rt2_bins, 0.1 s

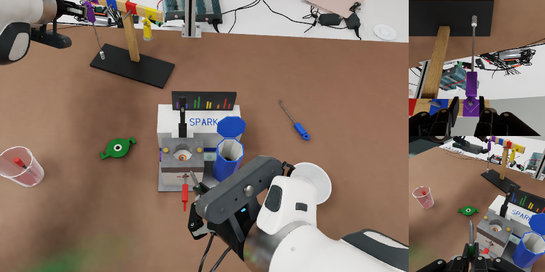R 184 -22 339, 60 45 -67, 60 -80 0, 10. L 747 336 269, 73 -24 -64, 31 95 0, 31. Camera 12 5 848, 49 -5 -87, 1 -100 7

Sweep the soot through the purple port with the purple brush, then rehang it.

0 128 128 128 128 128 128 255 129 127 126 128 128 128 158
